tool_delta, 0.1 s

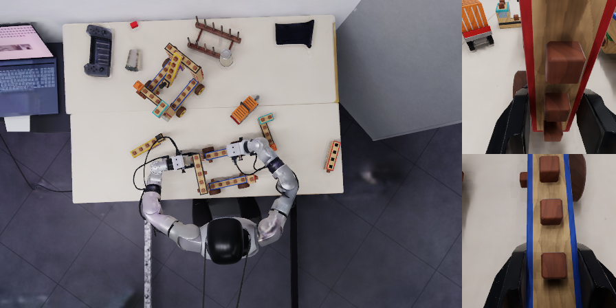R -7 1446 76, -70 71 -13, -22 -3 98, 31. L -136 1425 47, 94 26 21, 21 2 -98, 31. Camera 1505, 0 100 5, 100 0 0

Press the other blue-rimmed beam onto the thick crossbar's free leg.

R498499498501500500469 L499499499501500500469
